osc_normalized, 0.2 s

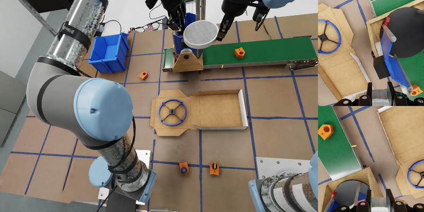R 520 -84 364, 7 20 -98, -94 35 0, 24. L 577 69 362, -8 -20 -98, 94 -34 -1, 25. Camera -2 2 859, 40 24 -89, 9 -97 -22

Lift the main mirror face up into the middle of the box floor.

[-0.066, -0.028, 0.002, -0.015, 0.004, -0.027, 0.45, -0.051, -0.037, 0.000, 0.017, -0.003, -0.026, 0.44]
